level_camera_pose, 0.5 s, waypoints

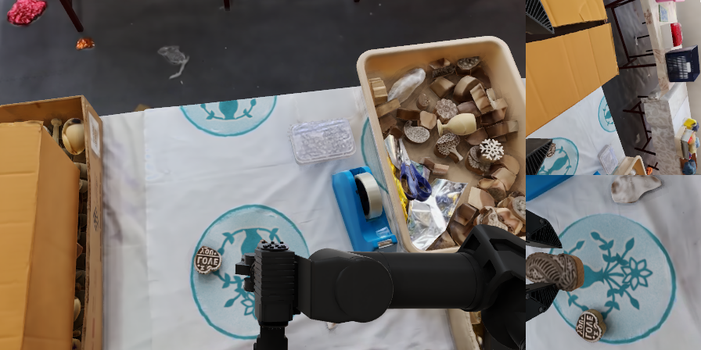R 1 804 129, -2 96 28, -100 -2 1, 41. L -424 498 30, 27 57 77, 94 0 -33, 108. Camera 949, 0 94 35, 100 0 0
R500701282498596528400498501041 L394624258527557577594500467108

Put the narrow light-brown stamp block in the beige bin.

R522691299507596529408495539027
